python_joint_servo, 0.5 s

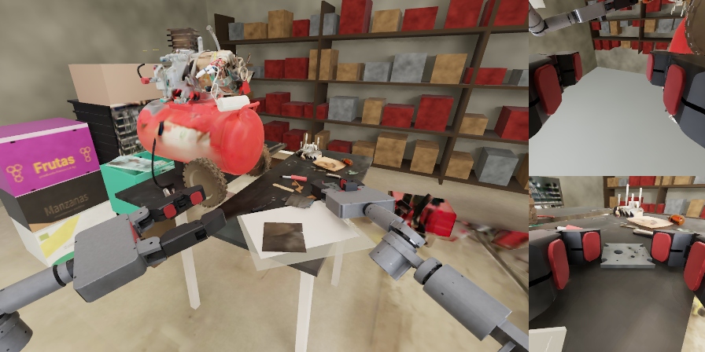R joints 151 -95 53 42 -15 -26 -135, 1017 -254 21, 97 16 -19, 16 -99 -1, 49. L joints -98 -60 109 -99 49 -37 99, 664 139 135, 52 -83 19, 83 55 11, 106. Torso joints 355. Base. Camera 124 0 458, 91 0 -41, 0 -100 0
right.servo_j([2.642, -1.652, 0.932, 0.732, -0.265, -0.446, -2.350])
right.gripper.move(0.049)
left.servo_j([-1.708, -1.054, 1.908, -1.732, 0.850, -0.641, 1.721])
left.gripper.move(0.106)
torso.move(0.355)
base.move(0.000, 0.000, 0.000)

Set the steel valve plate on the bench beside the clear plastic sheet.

right.servo_j([2.642, -1.652, 0.934, 0.735, -0.260, -0.447, -2.356])
right.gripper.move(0.106)
base.move(0.000, 0.000, -0.001)
